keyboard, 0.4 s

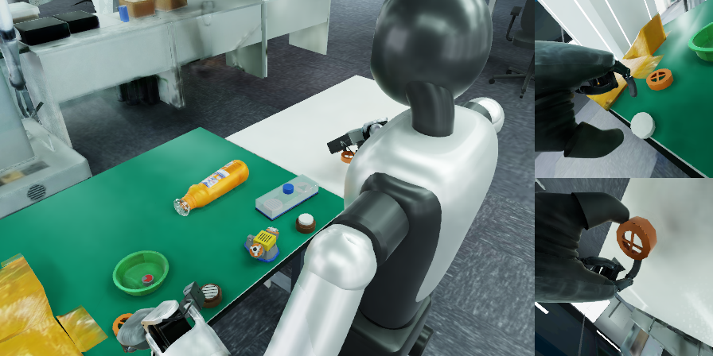R 302 819 1292, 0 100 4, -38 -4 92, 55, tips 45 110 112, 39 154 137, 23 110 67, 1 114 69, -21 114 67. L -241 823 543, 0 100 0, 97 0 -25, 57, tips 72 -100 127, 72 -142 140, 47 -101 73, 25 -111 71, 5 -114 70. Camera 886, 0 58 81, 100 0 0

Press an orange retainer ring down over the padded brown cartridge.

R> a98 r19 s74 i3 q15 x4 L> z3
